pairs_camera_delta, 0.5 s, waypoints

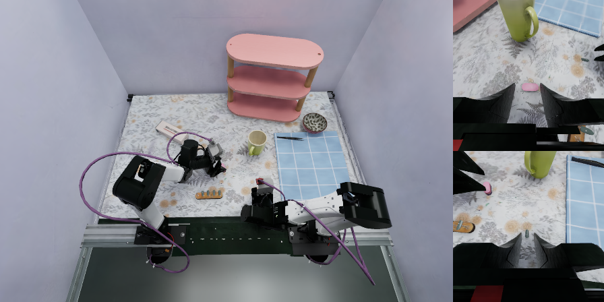R 132 176 950, -11 -53 84, 99 -13 5, 27. L -21 56 1027, 86 -10 51, 38 79 -49, 58. Camera 949, -1 -51 -86

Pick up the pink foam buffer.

R: position x=-1 y=+3 z=+5 rotation rx=+0.1 ry=+0.0 rz=+0.0 grip=-1 | L: position x=+3 y=+1 z=+0 rotation rx=+0.8 ry=+2.4 rz=+0.5 grip=+1
